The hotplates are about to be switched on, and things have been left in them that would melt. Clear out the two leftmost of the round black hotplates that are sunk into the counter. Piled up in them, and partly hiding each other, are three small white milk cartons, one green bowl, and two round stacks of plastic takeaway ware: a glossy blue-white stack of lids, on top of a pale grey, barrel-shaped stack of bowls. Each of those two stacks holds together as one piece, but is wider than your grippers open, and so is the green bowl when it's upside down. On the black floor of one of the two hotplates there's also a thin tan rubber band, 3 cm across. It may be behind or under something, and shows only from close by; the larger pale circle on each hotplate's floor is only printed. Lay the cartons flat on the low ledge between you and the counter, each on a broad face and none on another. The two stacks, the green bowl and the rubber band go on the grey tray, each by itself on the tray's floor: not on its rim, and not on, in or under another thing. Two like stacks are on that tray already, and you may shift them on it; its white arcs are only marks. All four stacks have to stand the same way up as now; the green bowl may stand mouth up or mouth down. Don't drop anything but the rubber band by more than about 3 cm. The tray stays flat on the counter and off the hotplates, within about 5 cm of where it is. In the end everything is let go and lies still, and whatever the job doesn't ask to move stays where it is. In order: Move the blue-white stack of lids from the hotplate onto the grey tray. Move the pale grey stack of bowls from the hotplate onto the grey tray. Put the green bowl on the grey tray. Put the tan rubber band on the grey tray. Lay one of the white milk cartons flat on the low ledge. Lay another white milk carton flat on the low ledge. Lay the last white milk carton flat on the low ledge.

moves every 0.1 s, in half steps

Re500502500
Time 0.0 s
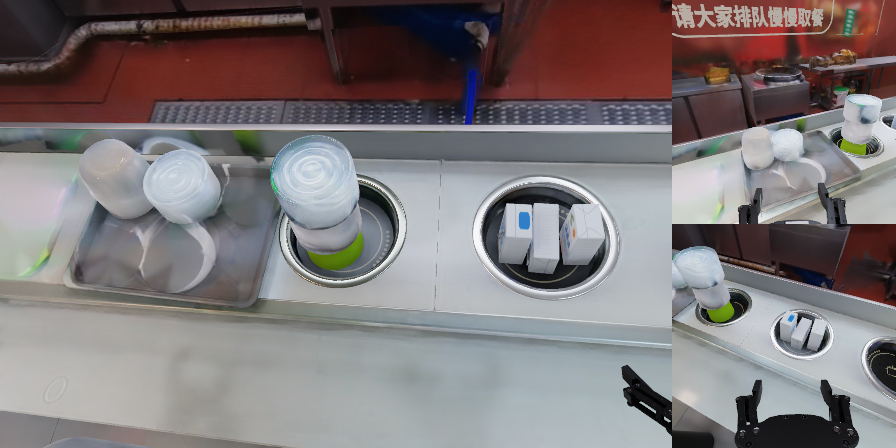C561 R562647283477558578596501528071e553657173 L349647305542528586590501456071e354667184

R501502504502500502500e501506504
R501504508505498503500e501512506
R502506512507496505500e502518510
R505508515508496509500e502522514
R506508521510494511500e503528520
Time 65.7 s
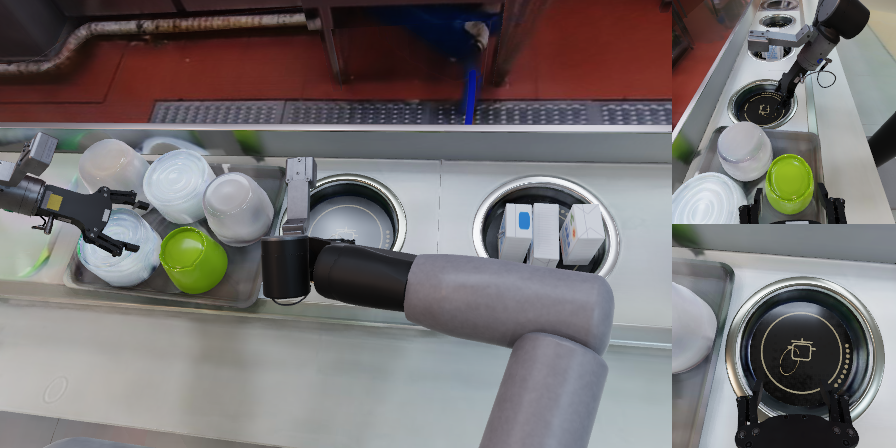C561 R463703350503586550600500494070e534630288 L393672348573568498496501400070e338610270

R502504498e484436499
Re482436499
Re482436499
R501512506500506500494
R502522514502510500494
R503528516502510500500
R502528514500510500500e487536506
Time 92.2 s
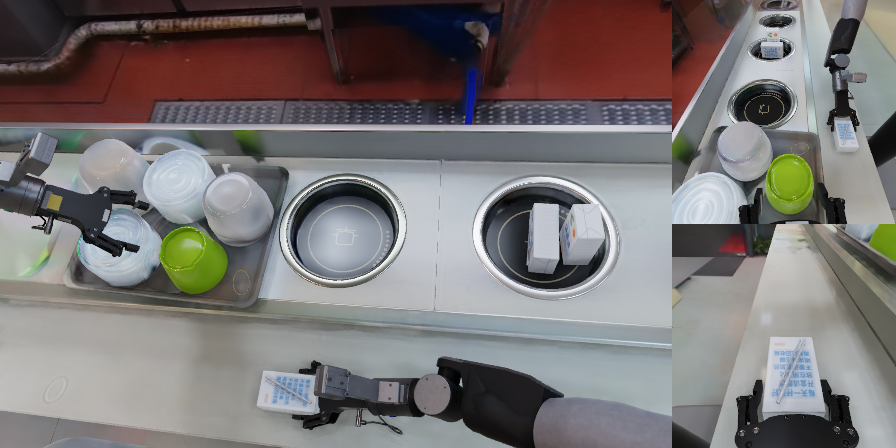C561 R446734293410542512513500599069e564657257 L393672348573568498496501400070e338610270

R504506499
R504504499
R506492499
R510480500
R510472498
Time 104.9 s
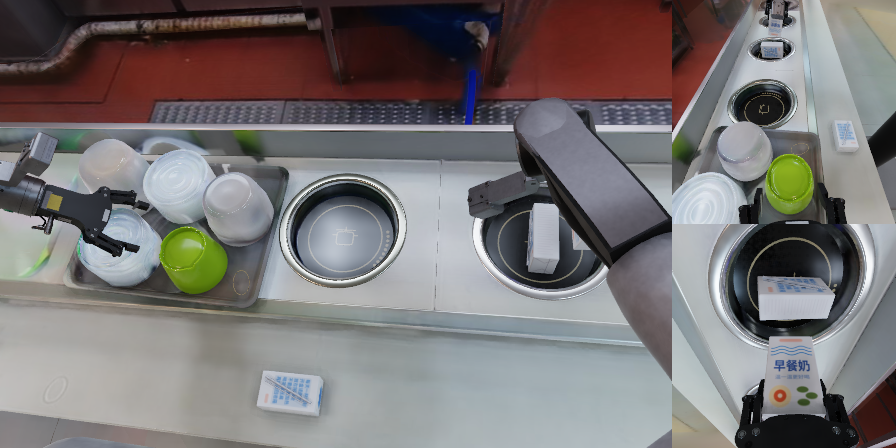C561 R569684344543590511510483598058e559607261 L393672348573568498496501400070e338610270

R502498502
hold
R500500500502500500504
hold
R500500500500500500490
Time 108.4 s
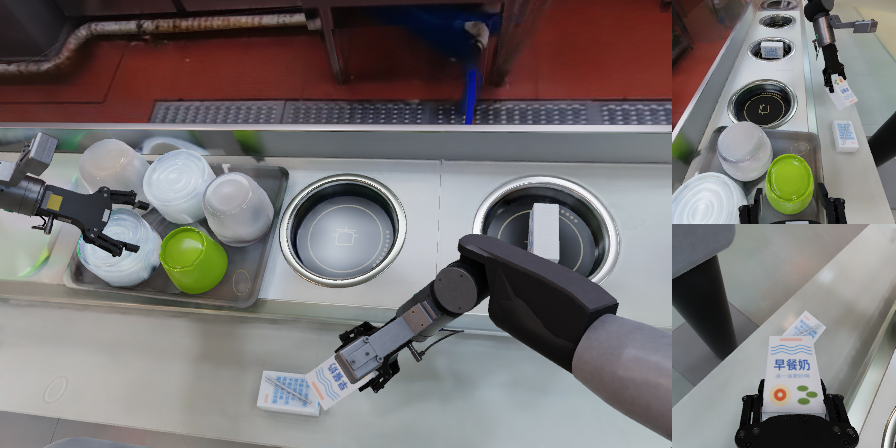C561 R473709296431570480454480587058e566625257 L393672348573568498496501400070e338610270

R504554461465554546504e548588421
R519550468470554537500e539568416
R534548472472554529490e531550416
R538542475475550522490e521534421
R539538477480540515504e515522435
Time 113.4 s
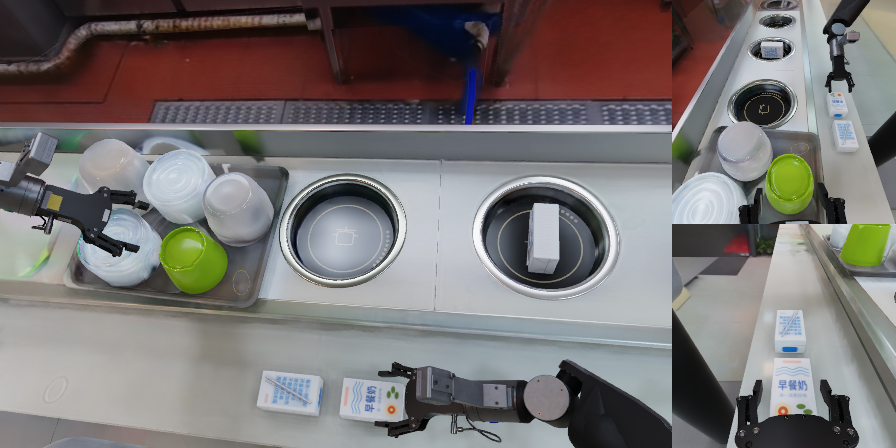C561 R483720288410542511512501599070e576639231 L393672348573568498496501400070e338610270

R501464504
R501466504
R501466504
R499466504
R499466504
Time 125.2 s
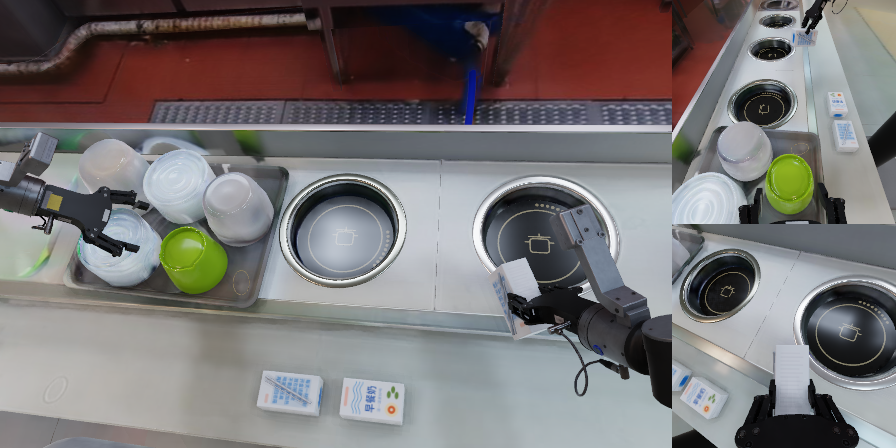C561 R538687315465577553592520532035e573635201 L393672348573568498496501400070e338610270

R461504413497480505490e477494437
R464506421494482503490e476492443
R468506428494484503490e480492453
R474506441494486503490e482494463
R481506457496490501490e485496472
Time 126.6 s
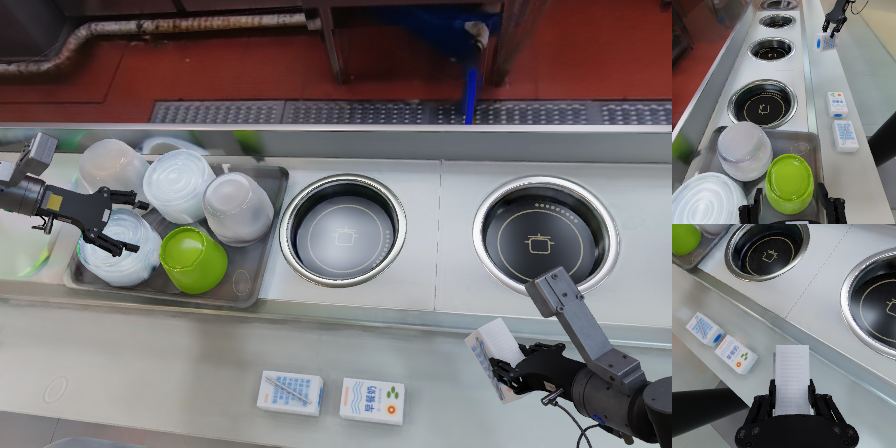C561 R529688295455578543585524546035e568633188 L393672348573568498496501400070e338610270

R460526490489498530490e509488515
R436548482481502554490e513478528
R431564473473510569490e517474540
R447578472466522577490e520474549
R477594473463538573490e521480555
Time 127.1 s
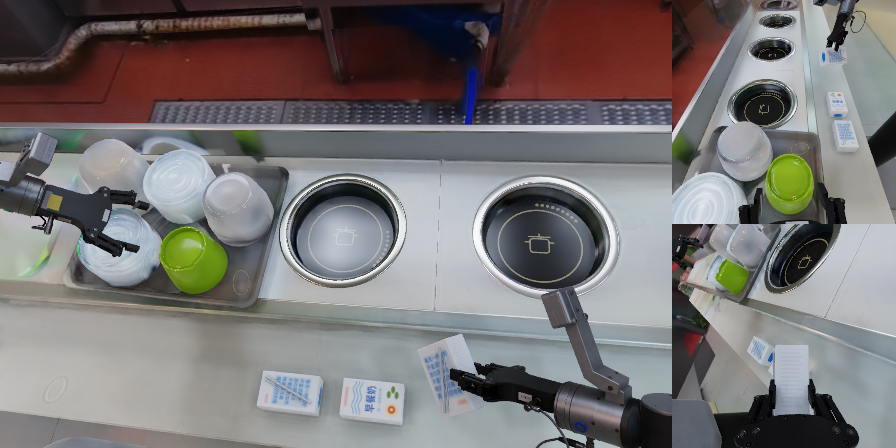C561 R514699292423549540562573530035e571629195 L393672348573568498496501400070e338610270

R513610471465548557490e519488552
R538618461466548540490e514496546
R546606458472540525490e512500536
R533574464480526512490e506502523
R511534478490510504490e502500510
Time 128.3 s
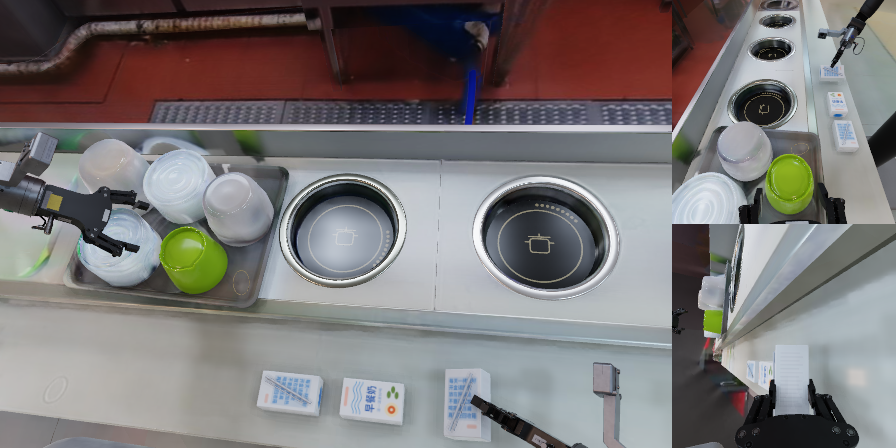C561 R522723286428539557544590495035e575629206 L393672348573568498496501400070e338610270

R500532498
R498530498
R498520498
R498512498
R500510500
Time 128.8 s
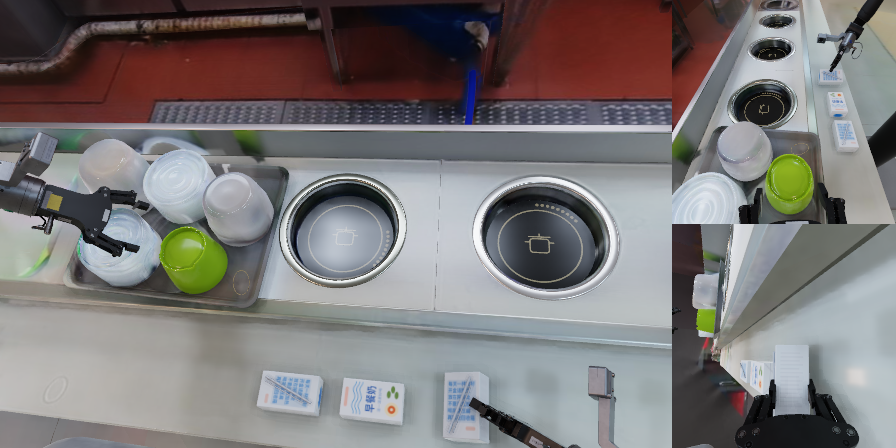C561 R522728286428539557544590495035e576632210 L393672348573568498496501400070e338610270

R500508498500500500514
R500504498500500500511
R500502498498500500507
hold
hold
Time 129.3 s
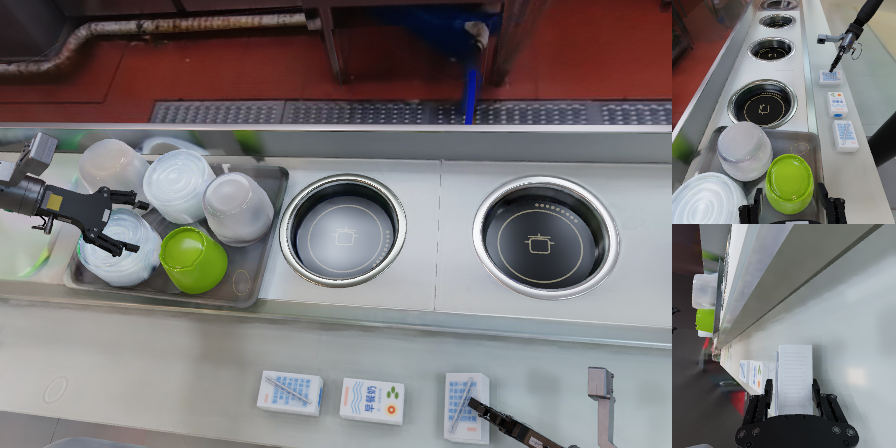C561 R522729286427539557543590494045e576632211 L393672348573568498496501400070e338610270

hold
R512500498
R524498496
R526498498
R528496499
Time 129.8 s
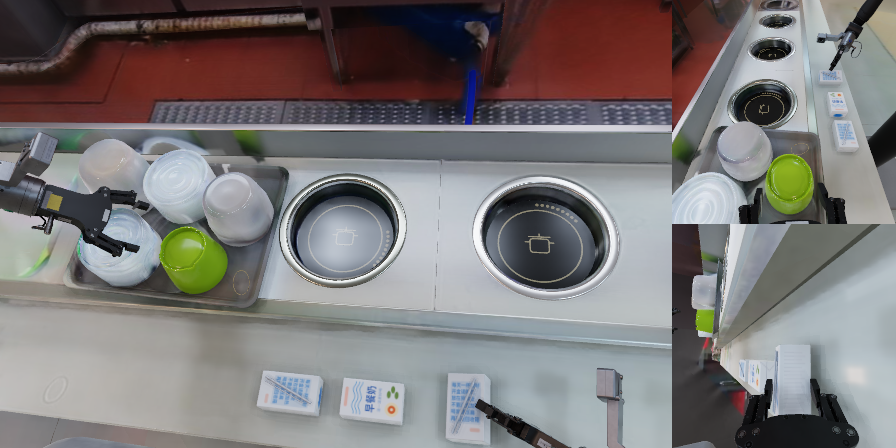C561 R525729285427539556543590494045e576632210 L393672348573568498496501400070e338610270

R530494499
R534492498
R524496498
R520488501502500500517
R520480499502500500517
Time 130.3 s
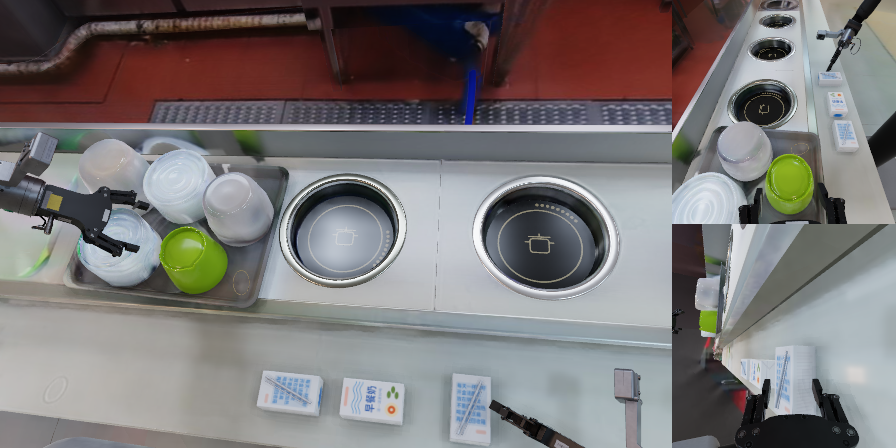C561 R531727284427538556543590494055e575631208 L393672348573568498496501400070e338610270

R524476500502502498511
R522474500
R518472499
R518474499
R518474499
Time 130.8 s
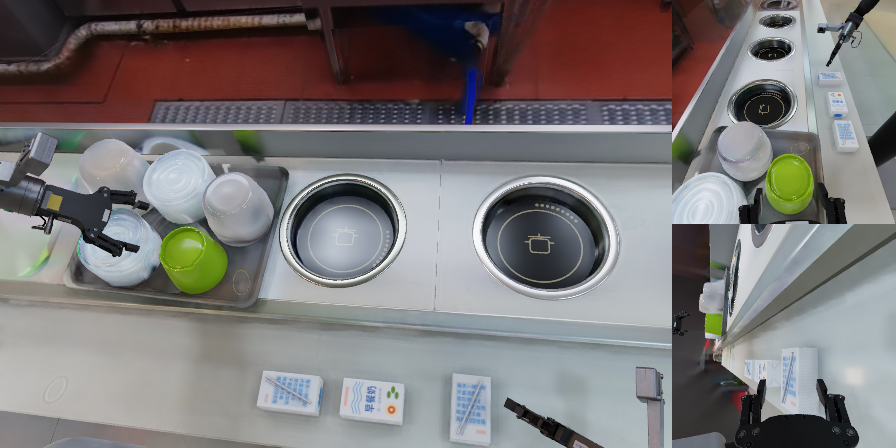C561 R536721283428539557544590494061e574627204 L393672348573568498496501400070e338610270

R512482502
R507478503500500500509
R502472500500500500509
R502468502502500500506
R500470502
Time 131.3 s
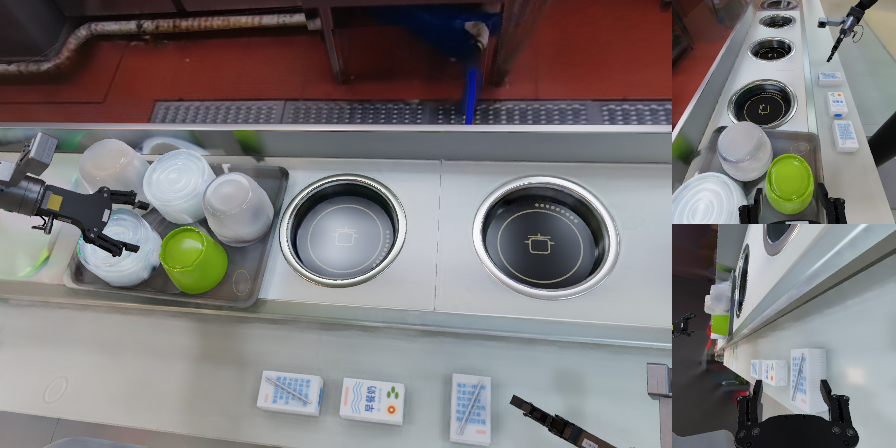C561 R537715283427538557543590494069e573624200 L393672348573568498496501400070e338610270

R500468502
R502468500
R502468502
R500468502
R500480502
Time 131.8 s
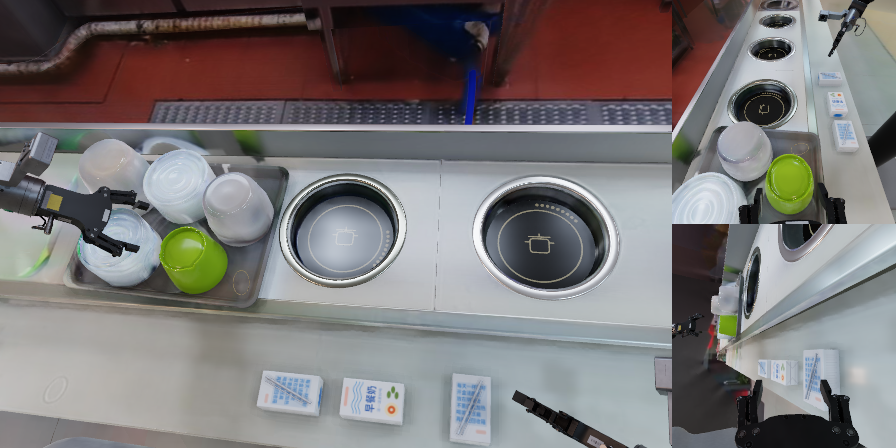C561 R537708284427538557543590495069e570621196 L393672348573568498496501400070e338610270

R502492502
hold
hold
hold
hold
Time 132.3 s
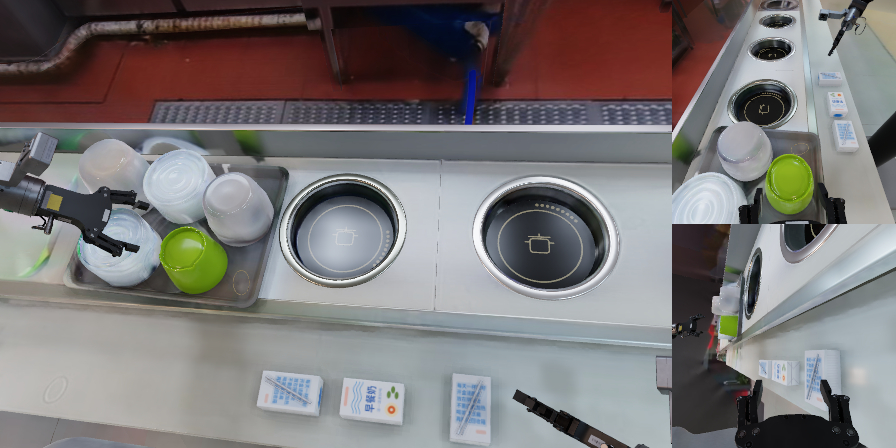C561 R537707284427538557543590495069e570621195 L393672348573568498496501400070e338610270

hold
hold
hold
hold
hold
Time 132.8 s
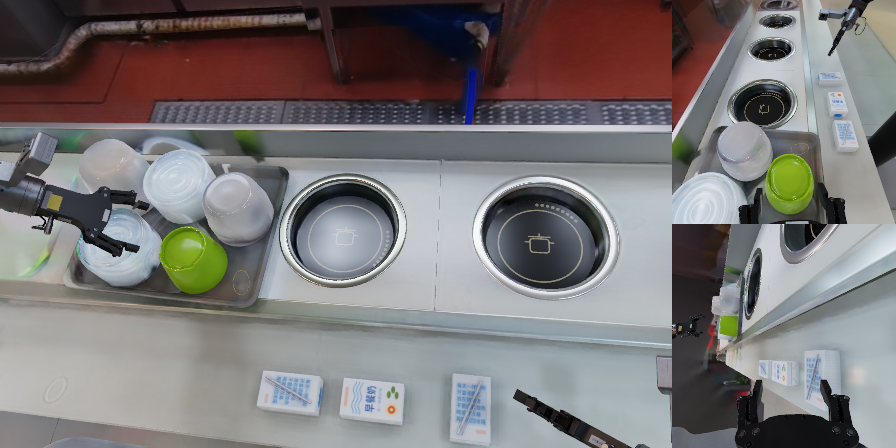C561 R537707284427538557543590495069e570621195 L393672348573568498496501400070e338610270

hold
hold
hold
hold
hold
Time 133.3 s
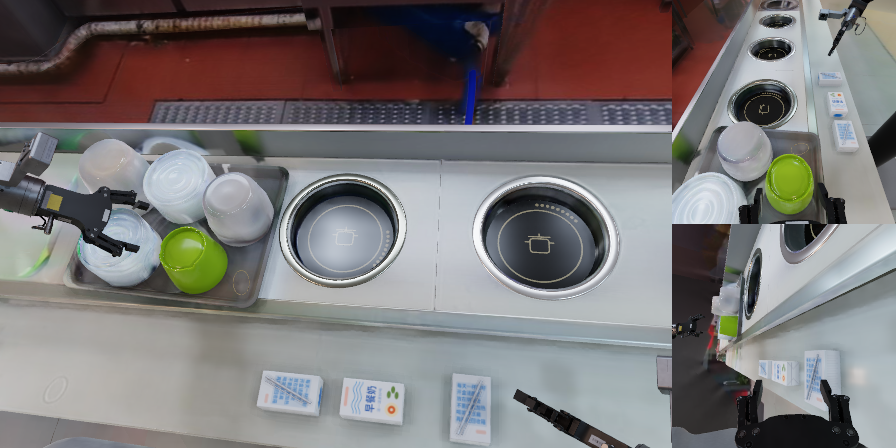C561 R537707284427538557543590495069e570621195 L393672348573568498496501400070e338610270

done
